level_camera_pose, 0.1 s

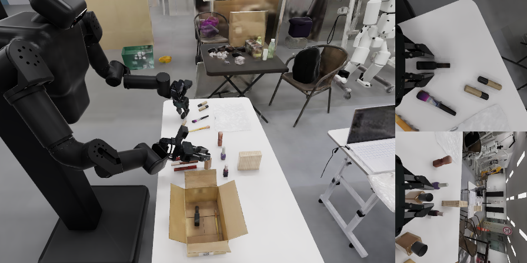R 38 766 747, 92 35 16, 17 1 -98, 33. L -88 827 1164, 10 97 22, 91 0 -41, 35. Camera 860, 0 64 77, 100 0 0
R510692437592535516517501402033 L478707541510597522591500459035

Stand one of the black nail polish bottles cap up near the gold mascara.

R505686436592536518519501402034 L478709541510597522591500459034
